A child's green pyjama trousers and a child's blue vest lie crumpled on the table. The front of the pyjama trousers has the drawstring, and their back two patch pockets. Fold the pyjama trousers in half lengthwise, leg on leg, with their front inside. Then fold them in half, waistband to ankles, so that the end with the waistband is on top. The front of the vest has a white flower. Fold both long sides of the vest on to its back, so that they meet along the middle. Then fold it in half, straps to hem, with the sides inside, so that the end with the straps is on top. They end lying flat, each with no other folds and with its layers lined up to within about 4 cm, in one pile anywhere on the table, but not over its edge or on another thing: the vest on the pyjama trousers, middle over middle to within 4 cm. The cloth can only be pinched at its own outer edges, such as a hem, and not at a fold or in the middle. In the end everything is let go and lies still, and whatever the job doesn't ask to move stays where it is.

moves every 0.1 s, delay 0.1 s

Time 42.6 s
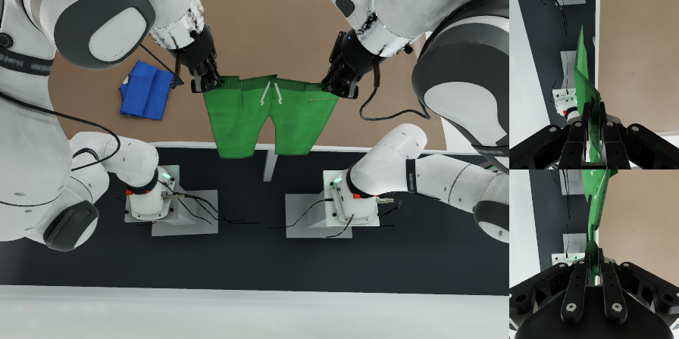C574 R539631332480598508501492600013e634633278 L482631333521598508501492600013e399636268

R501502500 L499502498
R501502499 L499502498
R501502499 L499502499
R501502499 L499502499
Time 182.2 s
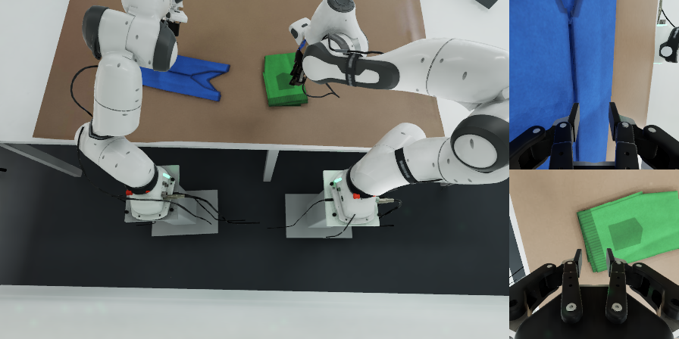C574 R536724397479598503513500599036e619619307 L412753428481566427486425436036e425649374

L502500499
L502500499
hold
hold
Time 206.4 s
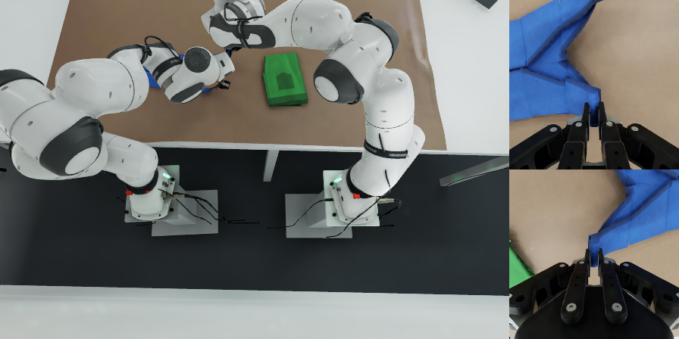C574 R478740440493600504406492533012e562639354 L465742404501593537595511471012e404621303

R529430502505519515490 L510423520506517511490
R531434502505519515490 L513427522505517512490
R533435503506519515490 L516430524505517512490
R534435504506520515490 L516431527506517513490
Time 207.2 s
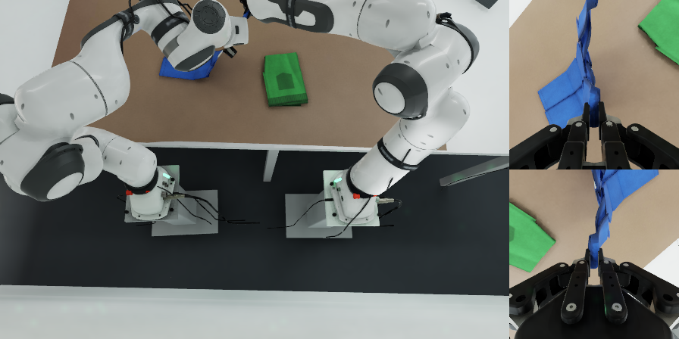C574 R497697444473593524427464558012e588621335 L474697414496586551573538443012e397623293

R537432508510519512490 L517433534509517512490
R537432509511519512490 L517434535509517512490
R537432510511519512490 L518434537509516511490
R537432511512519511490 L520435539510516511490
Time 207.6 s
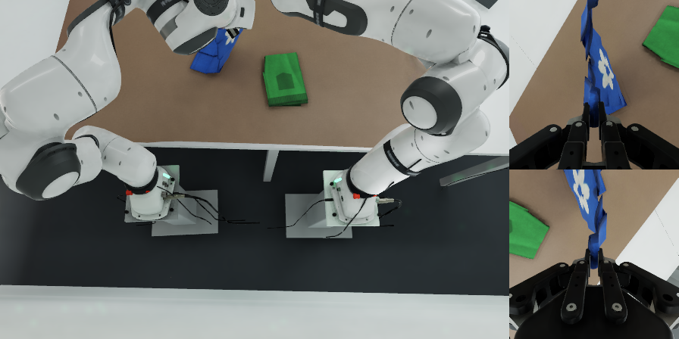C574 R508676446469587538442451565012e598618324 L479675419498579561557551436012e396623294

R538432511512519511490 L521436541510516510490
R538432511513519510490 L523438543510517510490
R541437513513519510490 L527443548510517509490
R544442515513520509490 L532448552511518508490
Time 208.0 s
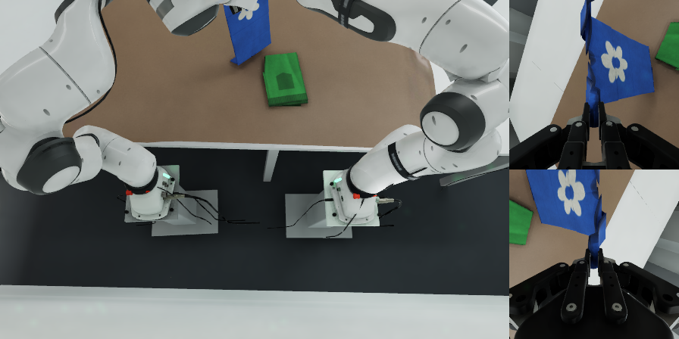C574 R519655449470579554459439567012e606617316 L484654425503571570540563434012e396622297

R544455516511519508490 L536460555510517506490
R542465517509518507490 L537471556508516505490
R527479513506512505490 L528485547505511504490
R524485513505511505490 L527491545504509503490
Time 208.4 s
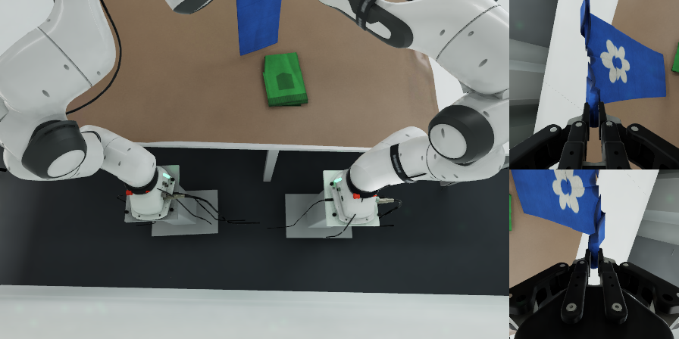C574 R533641452477572566473430566012e609617309 L493640433512565575525571434012e399621304

R522488513505510504490 L525494543504509503490
R523489514505510504490 L524494541505508502490
R517490511505507504490 L518496536504506502490
R515491509504507504490 L516498534504505501490
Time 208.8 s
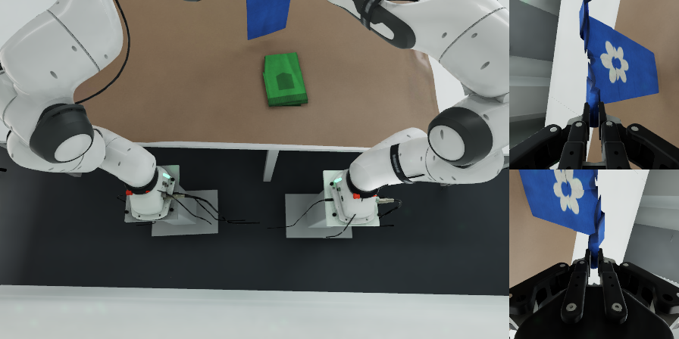C574 R539639455482569570479428566012e609617308 L499637439518563575518573434012e402620311

R513492507504506504490 L515499533503504501490
R513492507504506504490 L514499532503504501490
R512492507504506504490 L512500532503504502490
R512492507504505504490 L512500531503503501490
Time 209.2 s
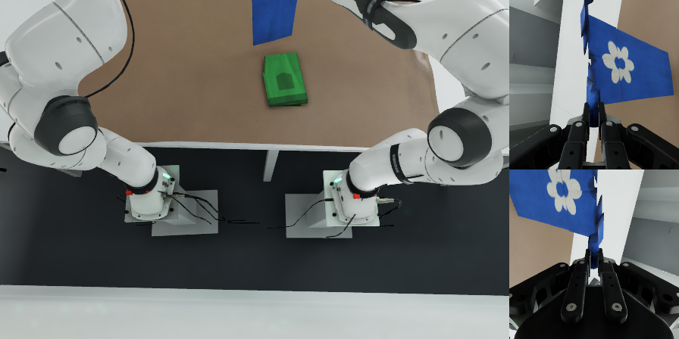C574 R542638456484568572482427566012e609617307 L502636442521562575515574435012e403620314

R511493507503505504490 L511501530503503501490
R510493506503505503490 L511501530503503501490
R510493506503505503490 L511502530503503501490
R508493505503504503490 L509503528502502501490
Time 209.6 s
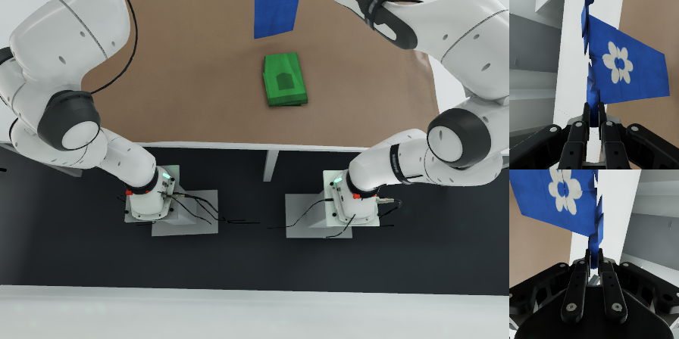C574 R546637457487567573485426565012e609617307 L505635445524561576512575435012e404620316

R505494505503503503490 L507503526
R504494504503503503490 L505503524
R503494504503503504490 L504503523
R502494503503502504490 L503504522
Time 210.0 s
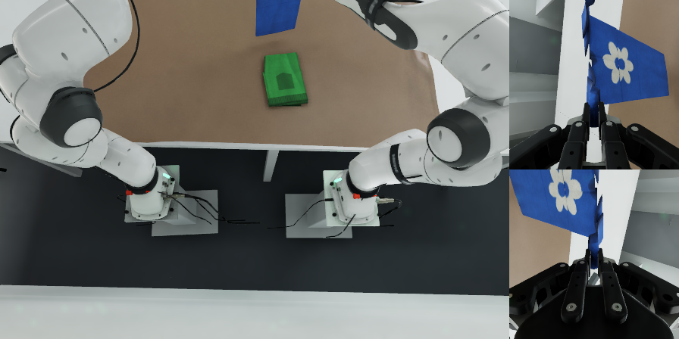C574 R547637457488567573485426565012e609617307 L506635446525561575511576435012e405620318

R503494503502502504490 L503504522
R503496503502502503490 L503505520
R502497502 L504505515
L503503509
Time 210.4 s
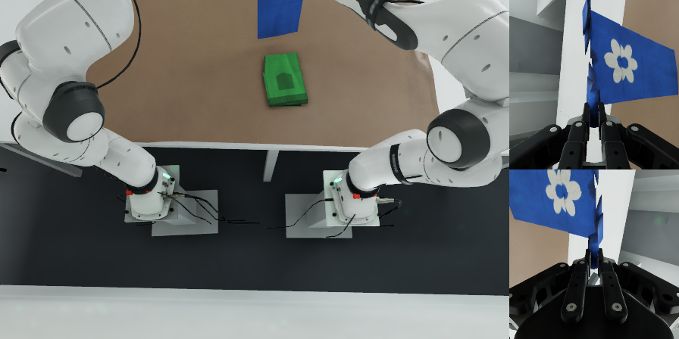C574 R547636458487565575489424564012e609618306 L507635450525560576511576436012e406620320

L501500503
L499498498
L497497496
L496498496
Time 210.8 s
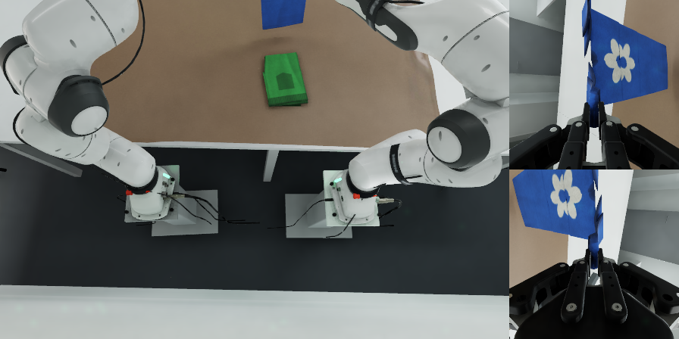C574 R547635458487564575490424564012e609618306 L508636452525560576510576436012e407620323

L496500497
L496500497
L496500497
L496500497
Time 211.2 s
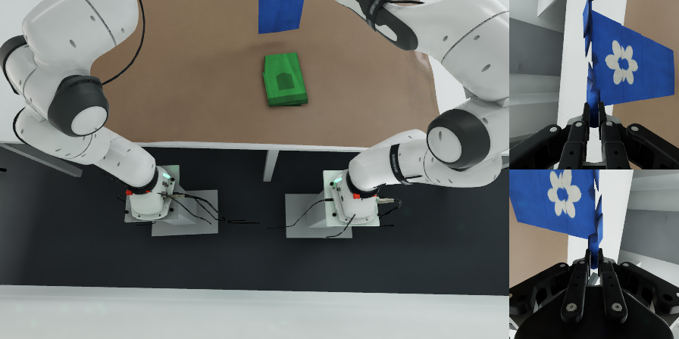C574 R547635458487564575490424564012e609618306 L508636452525560576510576436012e407620323

L496500497
L496501497
L496502497
L496503498
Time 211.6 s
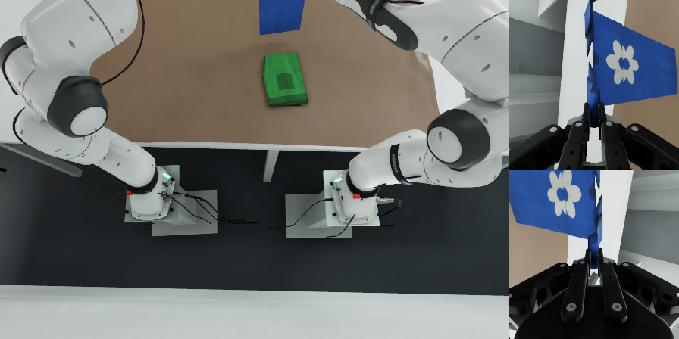C574 R547635458487564575490423564012e609618306 L508635452525560576511577437012e407620323

L497503498
L497503499
L498502499
hold
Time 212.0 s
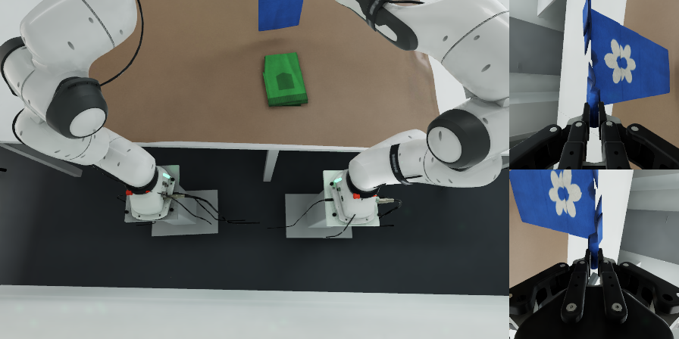C574 R547635458487564575490423564012e609618306 L507636451524560576511576436012e407620322

hold
hold
hold
hold
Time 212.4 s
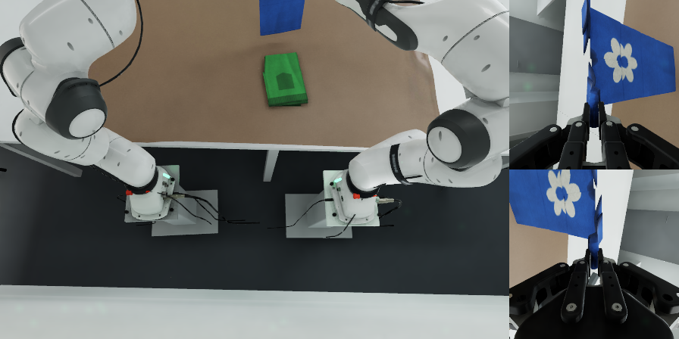C574 R547635458487564575490423564012e609618306 L507636451524560576511576436012e406620322

hold
hold
hold
hold
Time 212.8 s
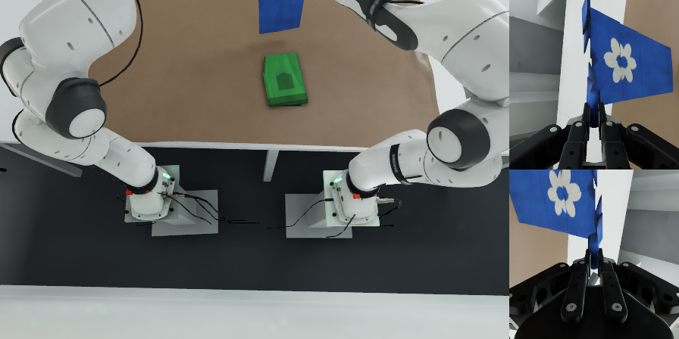C574 R547635458487564575490423564012e609618306 L507636451524560576511576436012e406620322

hold
hold
hold
hold
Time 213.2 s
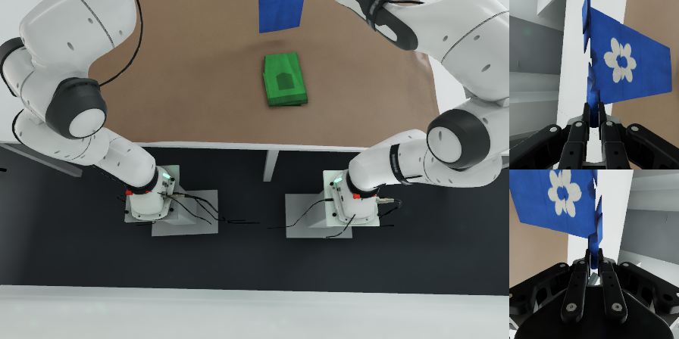C574 R547635458487564575490423564012e609618306 L507636451524560576511576436012e406620322

hold
hold
hold
hold
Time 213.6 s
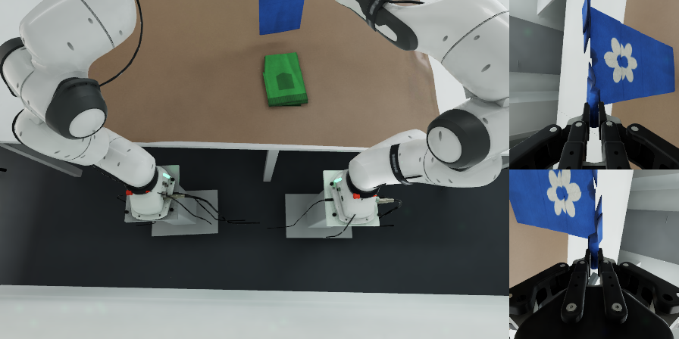C574 R547635458487564575490423564012e609618306 L507636451524560576511576436012e406620322

hold
hold
hold
hold
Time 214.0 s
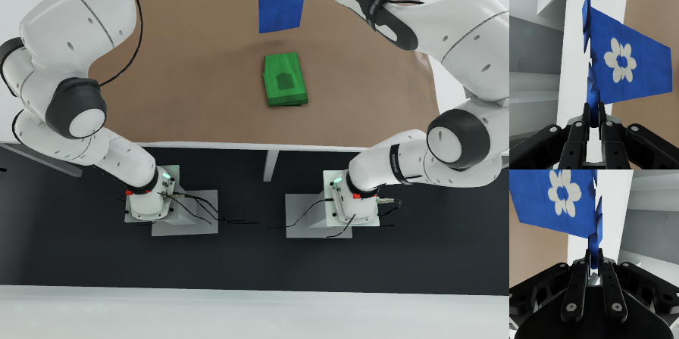C574 R547635458487564575490423564012e609618306 L507636451524560576511576436012e406620322

hold
hold
hold
hold
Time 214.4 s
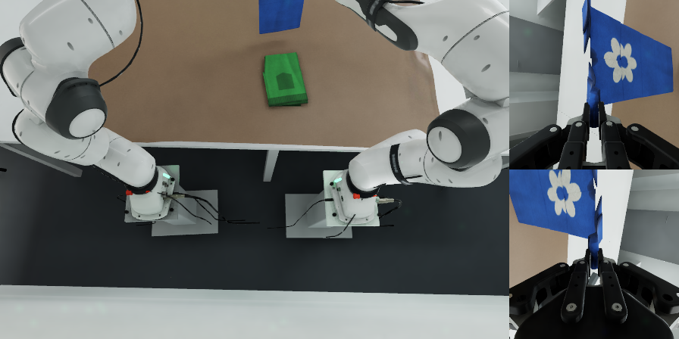C574 R547635458487564575490423564012e609618306 L507636451524560576511576436012e406620322

hold
hold
hold
hold
hold
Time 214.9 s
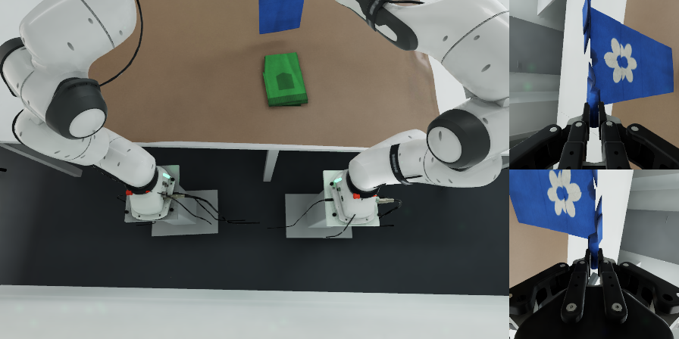C574 R547635458487564575490423564012e609618306 L507636451524560576511576436012e406620322

hold
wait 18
R502512491 L502511492
R503524483 L504523483
R505532471498500499490 L505531472499500500490
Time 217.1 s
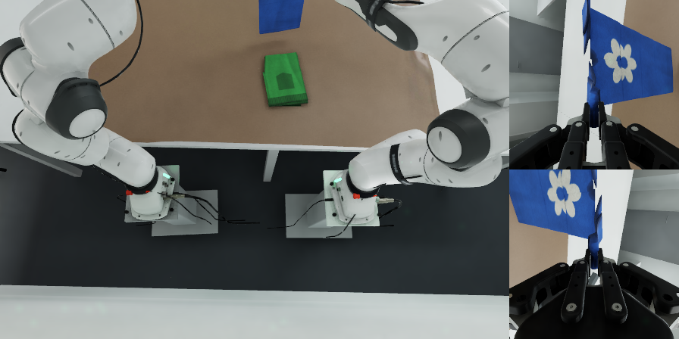C574 R547636458487565575489424564012e609618305 L508637451525560576511576436012e406620321

R507534460 L503533463498499500490
R508531453498500501490 L499530457
R509529449498500501490 L497527455498499500490
R510529448 L496526454
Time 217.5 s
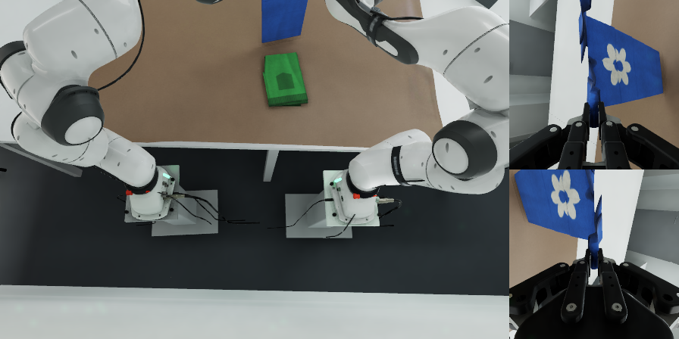C574 R548645451488568573488426566012e612619300 L512646442526563574511574434012e405620318

R510530448498500501490 L496527454498499500490
R511531448497500500490 L497527453497499499490
R511531448496501500490 L498527453496499499490
R511530448495501500490 L499527453495499499490
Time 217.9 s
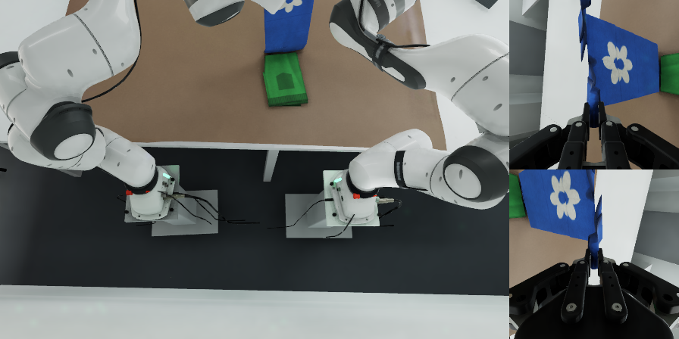C574 R550653438488570571487428569012e617622291 L513654430525565572511572431012e403620312

R510530448494501500490 L500527453494499499490
R509529448493501500490 L500527452492499498490
R508529447491501500490 L499526451490498498490
R507529446489501500490 L498525450488498498490
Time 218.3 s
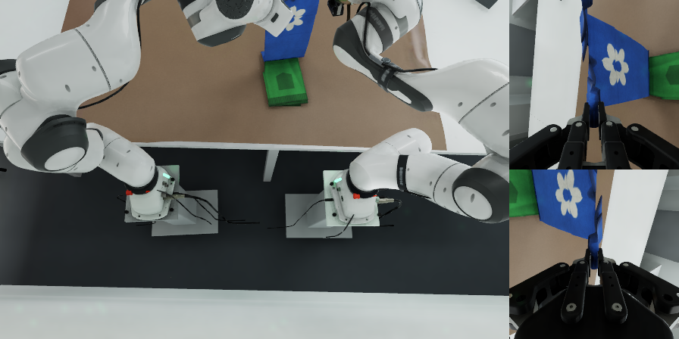C574 R553661426490574566486433573012e623626283 L516662418527568568511568428012e401620307

R507528446488500501490 L499524450487498498490
R506528446488500501490 L499524450487499498490
R506528447488500501490 L500525450487499498490
R505528447487500500490 L499525450486499498490
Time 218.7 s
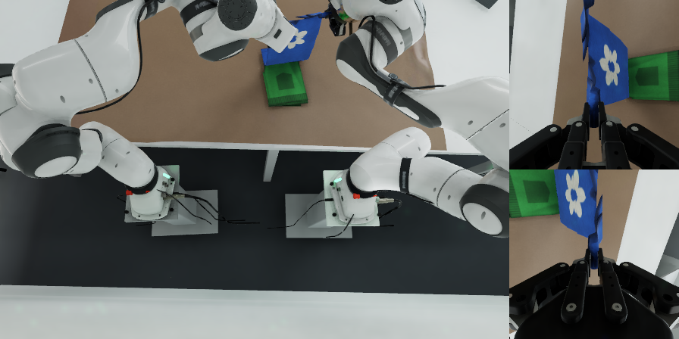C574 R555668413492582557485442580012e628630278 L518669406528575560513559420012e398620305

R505528447487500500490 L499525450486498498490
R504528447487500500490 L499524450486498498490
R504528447487500500490 L500524450486499498490
R504529448484500500490 L500525450483499498490
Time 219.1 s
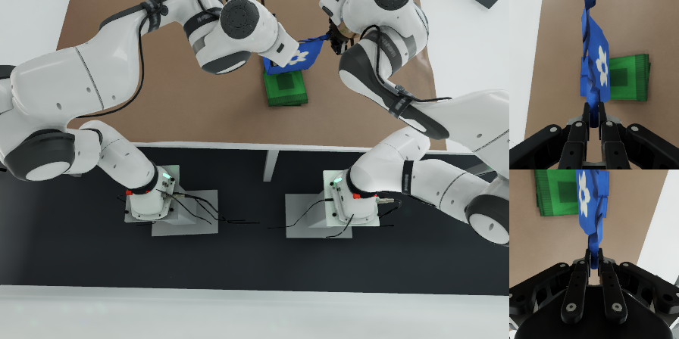C574 R557675400495589546484454587012e633634275 L521677393530582549515547413012e396621304

R503531448482500500490 L500527451481499497490
R501531455478500500490 L499527458477499497490
R499530462475500499490 L499526465475499496490
R496527484474500499490 L496523487474501496490
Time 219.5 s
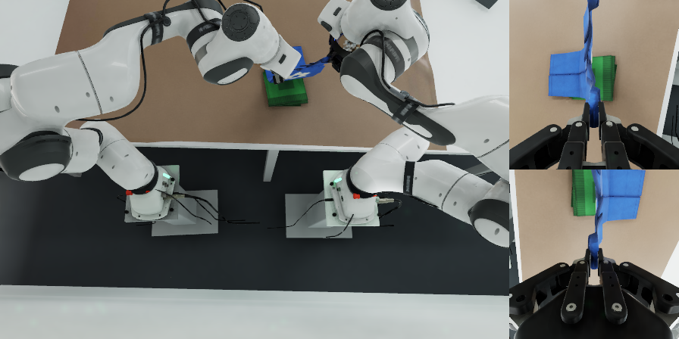C574 R559683387498596529484471594012e635635275 L523684380532589533518529406012e395621305

R490523506473499498490 L495521506474502497490
R485518527474498498490 L496519524475503497490
R481515540474498497490 L499517533476503497490
R478513546474499497490 L503514537477503497490
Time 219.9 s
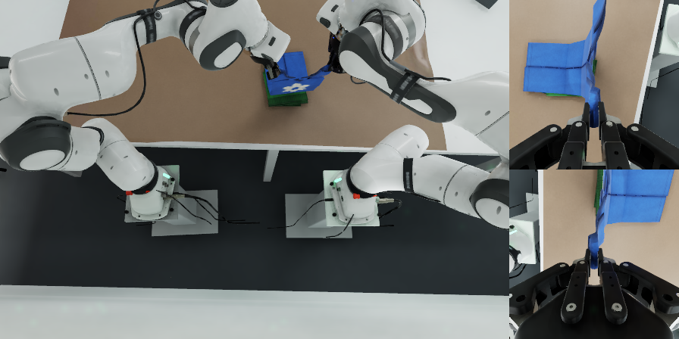C574 R561689387500600508484492598012e631629285 L519690383537592512520505402012e395620310

R477512548474499497490 L505512538478503497490
R477512548475499497490 L507511538478504497490
R478511548476499498490 L507511539479504497490
R479512547478498498490 L506513540480504497490
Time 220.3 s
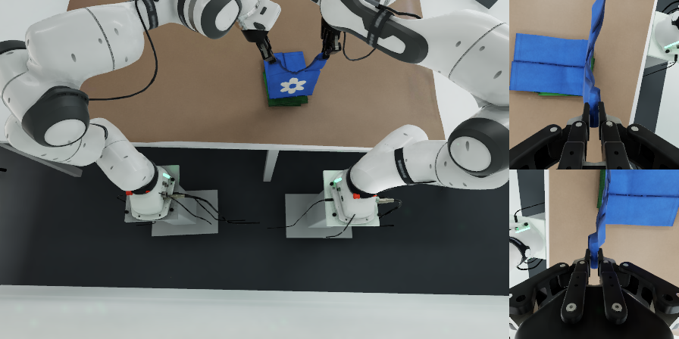C574 R558693400504599486485515598012e616619307 L516693396540591493520484403012e401620320

R480513546480498499490 L505515542482504497490
R480517545482499500490 L504518542484503498490
R481519544484499500490 L504520542487503498490
R482523543487499501490 L504522540489503498490
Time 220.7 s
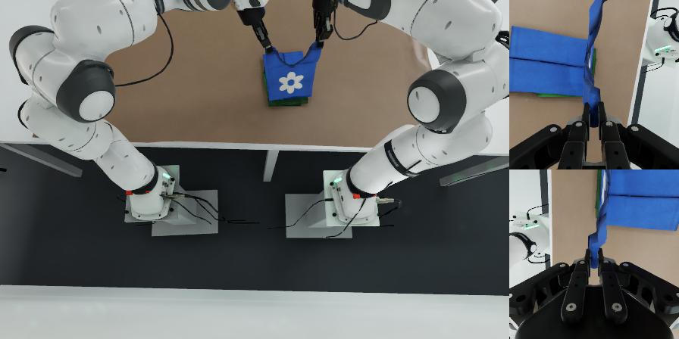C574 R555698413508595469486532594012e600618327 L514698409542588478519467407012e410622332

R483525543490499502490 L504524538491504498490
R484528542492499503490 L504526536493504498490
R486529541493499503490 L503527536494504498490
R488531539493500503490 L503530534495503498490
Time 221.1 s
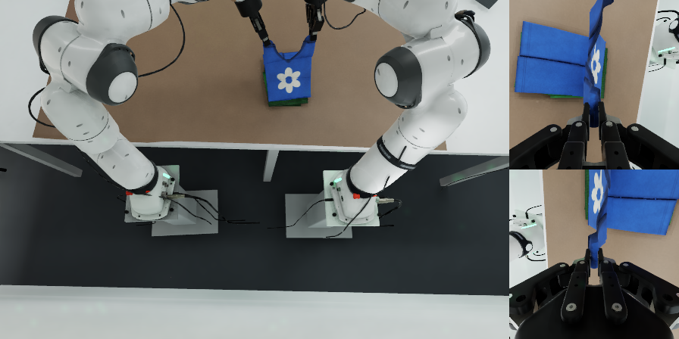C574 R551705425510592463486539591012e589623342 L513706421543586472519461410012e417626342

R488534537494500504490 L503532533495503498490
R489538534494500504490 L503535529496503499490
R489541532495500504490 L503537527496504499490
R490544529496500505490 L504540523497504499490
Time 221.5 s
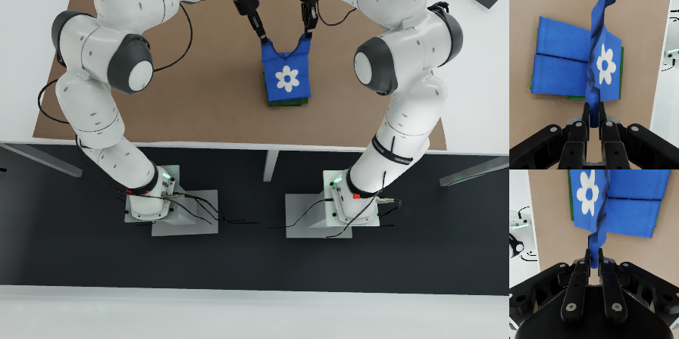C574 R550714435511591459487542590012e582629353 L511716431543585470519459411012e421631351

R489546527497500505490 L505542520497504498490
R489549524497500505490 L505544518498503498490
R489550522498500506490 L506546517498502498490
R489551521498500506490 L506546517
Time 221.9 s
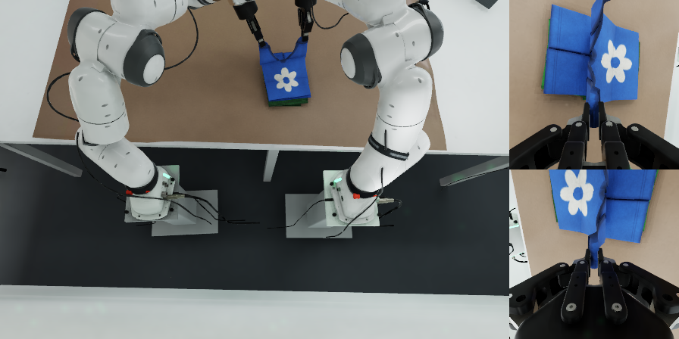C574 R549727441512590458487544589012e578635361 L510728436543584467518457412012e425636358

R489551521498500506490 L507547517499502498490
R490537516498500506490 L508533512500502498490
R491523512499500506490 L509520508500503498490
R492513509499500506525 L508512503500503499525
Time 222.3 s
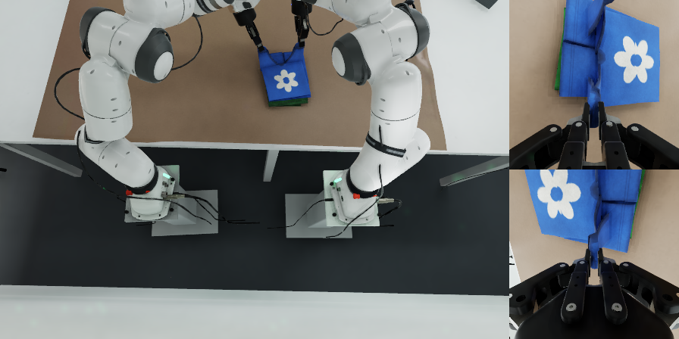C574 R548738445513589457487545589012e575641366 L509739441543584467518456412012e428640363

R492511506499500506525 L508509500500503499525
R493512505499500506525 L508508499500503499525
R493512504499501506516 L508507499500503499516
R495509504499501505500 L507505500
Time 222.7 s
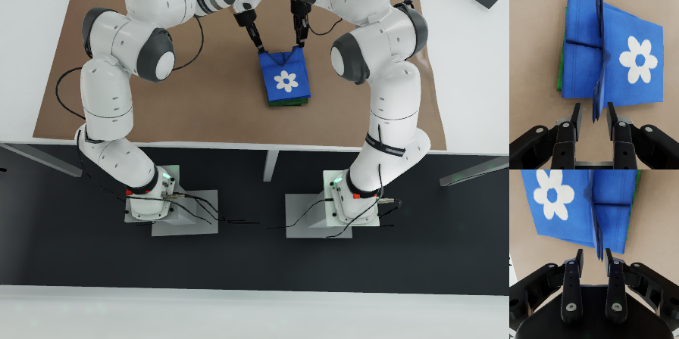C574 R547739446511590457486544589035e575642367 L509741441543584467517456412034e428641364

R497505502499501503500 L506503501
R498501501 L504500501
R497498500 L503499500
R498497499 L501498499
